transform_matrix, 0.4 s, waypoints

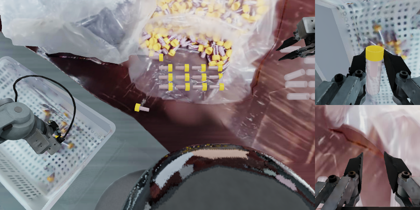R 470 -312 548, -2 47 -88, 100 9 3, 28. L 283 406 260, 5 -2 -100, -65 75 -4, 22. Camera 109 39 1233, 29 0 -96, 0 -100 0
right matrix: -0.089 0.996 -0.016 0.470 0.877 0.086 0.473 -0.312 0.472 0.028 -0.881 0.548; gripper: 0.028
left matrix: -0.755 -0.655 0.046 0.283 -0.656 0.755 -0.017 0.406 -0.024 -0.043 -0.999 0.260; gripper: 0.022

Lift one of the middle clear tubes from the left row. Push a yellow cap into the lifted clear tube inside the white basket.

right matrix: -0.311 0.950 -0.009 0.453 0.948 0.311 0.073 -0.369 0.072 0.015 -0.997 0.531; gripper: 0.027
left matrix: -0.707 -0.707 -0.002 0.278 -0.707 0.707 -0.002 0.441 0.003 0.000 -1.000 0.111; gripper: 0.000
